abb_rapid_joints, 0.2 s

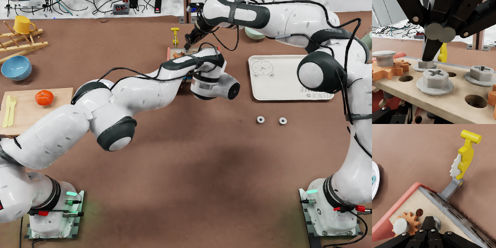R joints 21 50 18 -68 21 129 -18, 635 6 163, -6 53 -85, 60 -66 -45, 0. L joints -61 68 6 -55 63 105 -111, 607 7 92, 76 49 -42, 48 -87 -15, 32. Camera -188 -2 1049, 44 2 -90, -1 -100 -2
T_ROB_R: MoveAbsJ [20.7,50.0,18.0,-67.8,20.8,129.2,-18.1], vmax, fine, tool0;
T_ROB_R: g_MoveTo 0.0;
T_ROB_L: MoveAbsJ [-61.1,67.5,6.1,-55.4,63.4,104.6,-111.0], vmax, fine, tool0;
T_ROB_L: g_MoveTo 31.8;

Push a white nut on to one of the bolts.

T_ROB_R: MoveAbsJ [20.3,51.6,19.0,-69.0,21.7,130.1,-20.3], vmax, fine, tool0;
T_ROB_L: MoveAbsJ [-61.0,67.3,6.3,-55.6,64.0,105.0,-111.1], vmax, fine, tool0;
T_ROB_L: g_MoveTo 0.0;
